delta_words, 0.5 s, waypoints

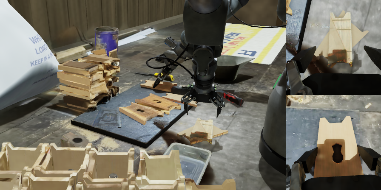R 71 518 1389, -49 85 22, 40 0 91, 85. L 211 473 945, 10 94 32, 96 0 -28, 101. Camera 551, 0 38 92, 100 0 0

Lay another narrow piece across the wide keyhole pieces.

R left 3 up 29 tipaway 0 close 5 L right 0 tipaway 0 open 1
